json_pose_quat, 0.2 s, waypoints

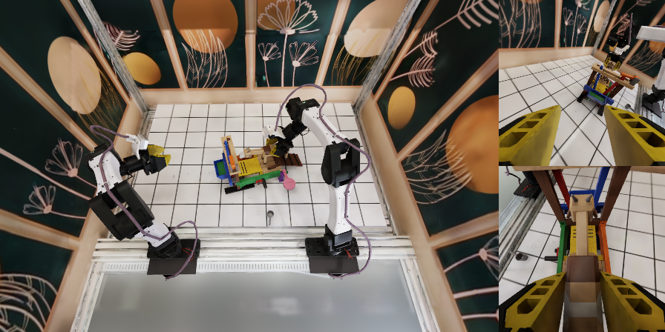R 362 -78 161, -20 67 -72, 97 26 -2, 40. L 291 320 245, 56 -79 -27, -73 -62 29, 54. Camera -182 3 951, 51 1 -86, -1 -100 -1
{"right": {"position": [0.362, -0.078, 0.161], "rotation": [0.304, -0.569, -0.732, -0.219], "gripper": 0.040}, "left": {"position": [0.291, 0.320, 0.245], "rotation": [0.358, 0.755, -0.251, 0.489], "gripper": 0.054}}

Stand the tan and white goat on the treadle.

{"right": {"position": [0.361, -0.056, 0.161], "rotation": [0.293, -0.569, -0.730, -0.238], "gripper": 0.000}, "left": {"position": [0.291, 0.320, 0.244], "rotation": [0.359, 0.755, -0.250, 0.489]}}
